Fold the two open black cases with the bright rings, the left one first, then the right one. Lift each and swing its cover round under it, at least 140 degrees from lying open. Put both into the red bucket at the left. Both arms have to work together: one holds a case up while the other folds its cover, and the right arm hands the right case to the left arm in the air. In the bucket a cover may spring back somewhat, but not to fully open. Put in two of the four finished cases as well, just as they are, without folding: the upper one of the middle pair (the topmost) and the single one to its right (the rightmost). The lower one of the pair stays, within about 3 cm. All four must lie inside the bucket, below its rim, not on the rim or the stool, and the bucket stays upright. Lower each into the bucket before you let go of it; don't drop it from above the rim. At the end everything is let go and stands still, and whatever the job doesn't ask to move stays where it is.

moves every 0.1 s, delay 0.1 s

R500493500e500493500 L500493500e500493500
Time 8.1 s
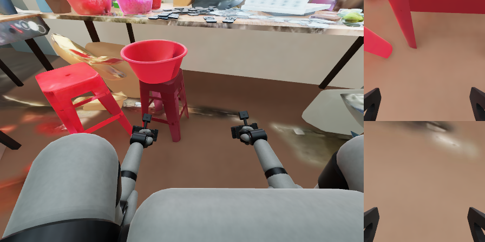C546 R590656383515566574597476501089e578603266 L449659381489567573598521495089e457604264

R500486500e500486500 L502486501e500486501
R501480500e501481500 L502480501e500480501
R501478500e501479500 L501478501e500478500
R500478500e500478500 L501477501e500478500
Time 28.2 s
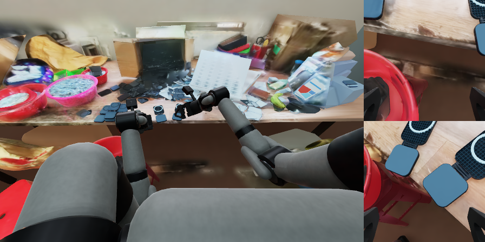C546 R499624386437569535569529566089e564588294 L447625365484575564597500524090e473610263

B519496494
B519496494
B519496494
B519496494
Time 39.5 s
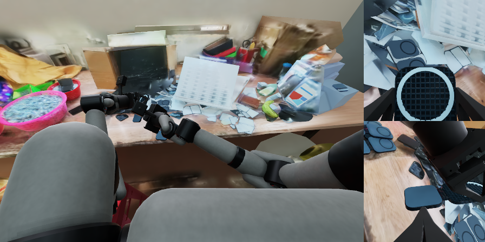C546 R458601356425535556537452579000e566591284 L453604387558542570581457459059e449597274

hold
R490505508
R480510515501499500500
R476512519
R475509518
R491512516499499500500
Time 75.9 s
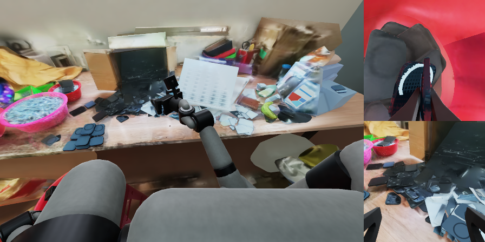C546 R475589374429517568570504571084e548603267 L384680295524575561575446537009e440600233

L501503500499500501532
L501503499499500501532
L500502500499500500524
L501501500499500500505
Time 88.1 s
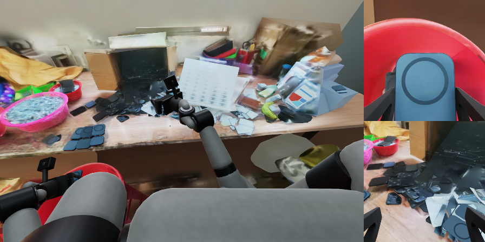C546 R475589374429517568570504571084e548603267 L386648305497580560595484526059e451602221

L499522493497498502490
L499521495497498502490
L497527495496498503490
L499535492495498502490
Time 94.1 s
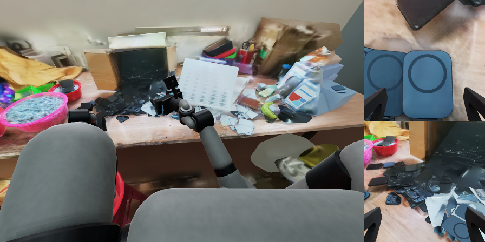C546 R475589374429517568570504571084e548603267 L389634368474580555595509531077e444593272

L501504500
L500501500
L501501500
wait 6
L500503500
L499505500
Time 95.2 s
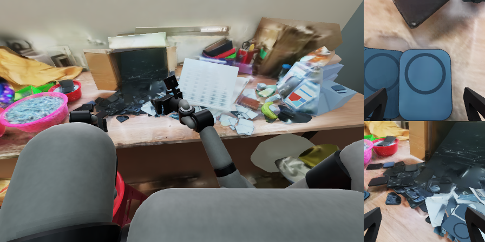C546 R475589374429517568570504571084e548603267 L389636368474580555595509531077e445594272

L500507499
L500506499
L500504500
L500503500
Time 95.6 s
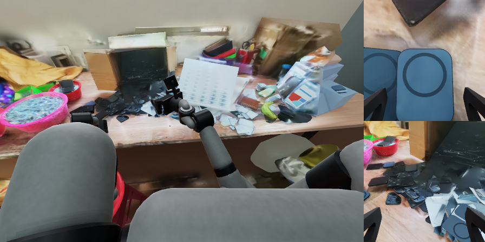C546 R475589374429517568570504571084e548603267 L389638368475580555595509531077e445594272

L500503500
hold
hold
L500499500500501500460
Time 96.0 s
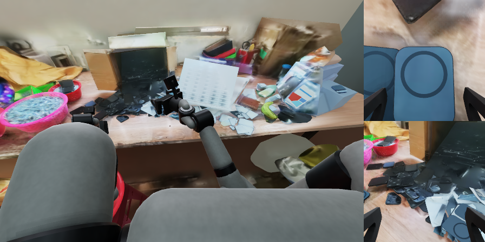C546 R475589374429517568570504571084e548603267 L389640368475580555595509531077e445594272

L500499500500501500460
L500499500499501500460
L500499499499500500460
L500499499500500499460
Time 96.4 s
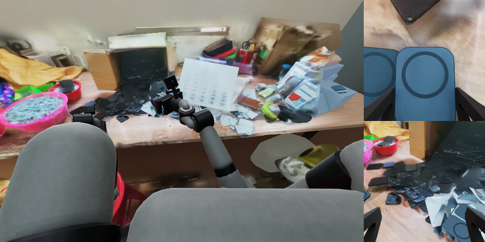C546 R475589374429517568570504571084e548603267 L390640368475580555595509530059e445594272

L500499499500500499460
hold
hold
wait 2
L500485500
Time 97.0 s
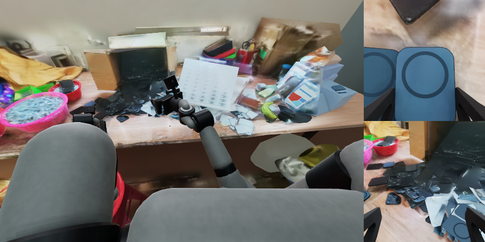C546 R475589374429517568570504571084e548603267 L390640368475580555595509530059e445594272

L500471500
L499463494501501500490
L498461488503501499490
L495474475503501498490
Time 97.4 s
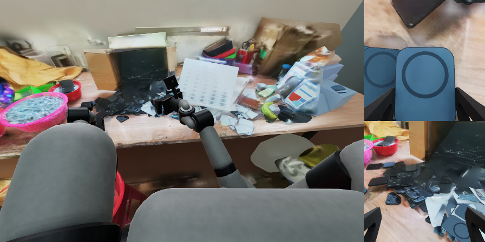C546 R475589374429517568570504571084e548603267 L391630366477580555595507529059e443594270

L497495464502501495490
L498504461501501495490
L498503463501501495490
L499500465502502495490
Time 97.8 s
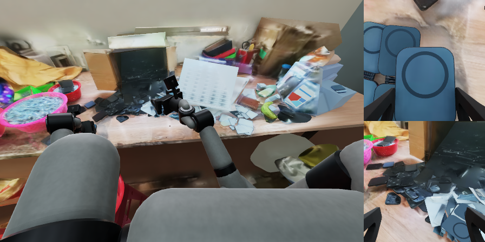C546 R475589374429517568570504571084e548603267 L389626353483580558596500528059e440597259

L498500464503501496490
L499503462502501496490
L501504463502502495490
L500502464502502495490
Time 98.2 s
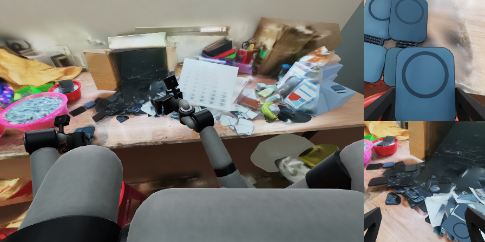C546 R475589374429517568570504571084e548603267 L388627338490579561596492527059e441600246

L499501464502502496490
L499502465503502496490
L499504465503502496490
L500510467501501497490
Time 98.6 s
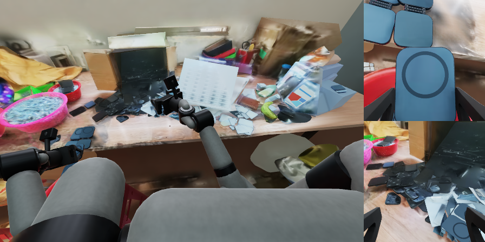C546 R475589374429517568570504571084e548603267 L387628324497577564596484524059e443601233

L500516468500500498490
L501518470500500497490
L499523475499500499490e509498479
L499528481497499501490e509499485
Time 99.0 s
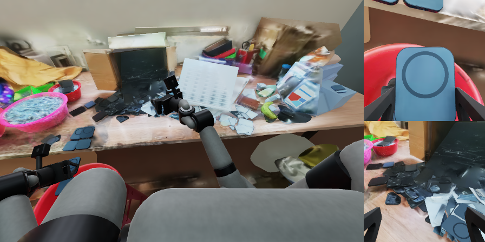C546 R475589374429517568570504571084e548603267 L387634312500577564595480523059e447601224

L497532481496498502490
L499533486496498503490
L497535487495497504490
L498535490495497504490
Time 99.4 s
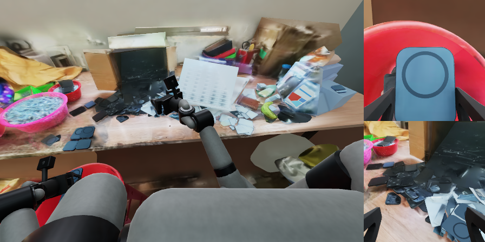C546 R475589374429517568570504571084e548603267 L387647305498580560595484526059e450602220

L497534490495498504490
L497534490496498504490
L497532490496498504490
L499533492497498503490
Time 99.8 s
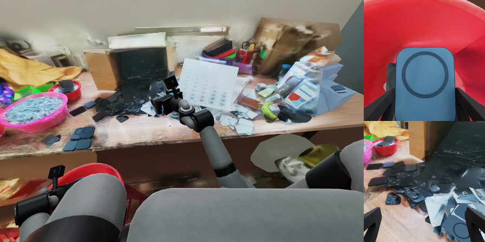C546 R475589374429517568570504571084e548603267 L386661302493584554595490529059e452603220

L498533495497498503490
L498521497498498502490
L498516503
L497519506
